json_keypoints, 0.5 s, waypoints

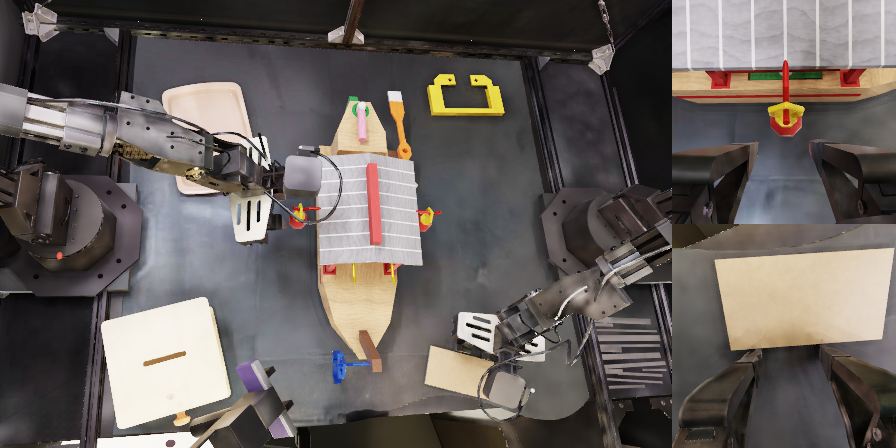R -207 -201 13, -20 6 -98, 29 96 0, 45. L 9 142 127, 0 -53 -85, -100 2 -1, 38. Camera -255 197 861, 31 -18 -93, -4 -98 18
{"right": {"points": [-182.7, -208.9, 130.4, -216.2, -232.5, 12.9, -197.0, -169.9, 13.1]}, "left": {"points": [8.9, 205.7, 228.8, -20.2, 142.2, 127.1, 37.3, 141.0, 127.7]}}

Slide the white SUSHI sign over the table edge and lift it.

{"right": {"points": [-216.6, -208.2, 128.1, -255.7, -222.6, 10.8, -220.1, -166.6, 10.9]}, "left": {"points": [8.9, 205.7, 228.7, -20.4, 142.3, 126.9, 37.6, 141.1, 127.5]}}
